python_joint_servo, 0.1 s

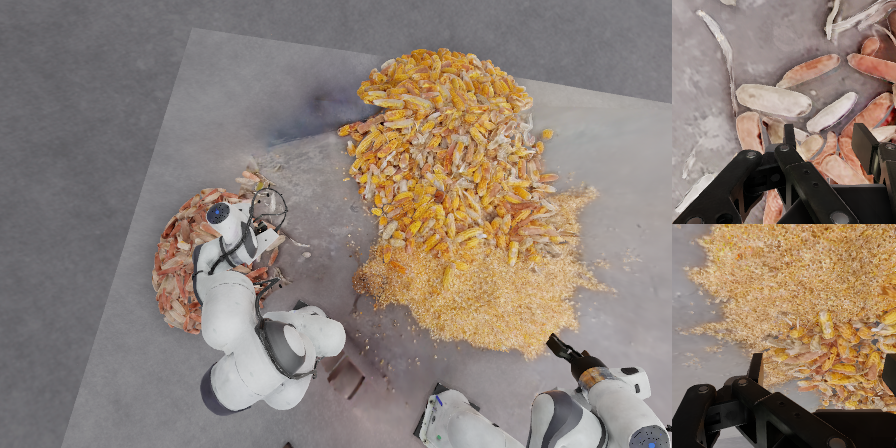R joints -2 -62 -7 -160 -3 125 -8, 348 -352 383, 45 0 -89, -1 100 0, 88. L joints 22 -18 44 -156 14 134 -24, 167 614 132, -1 -15 -99, -97 25 -2, 47. Camera 136 268 1374, 19 11 -98, 50 -87 0
right.servo_j([-0.042, -1.079, -0.125, -2.798, -0.051, 2.187, -0.134])
right.gripper.move(0.088)
left.servo_j([0.380, -0.319, 0.761, -2.731, 0.241, 2.339, -0.419])
left.gripper.move(0.047)

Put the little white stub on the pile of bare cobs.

left.servo_j([0.330, -0.413, 0.621, -2.827, 0.240, 2.299, -0.598])
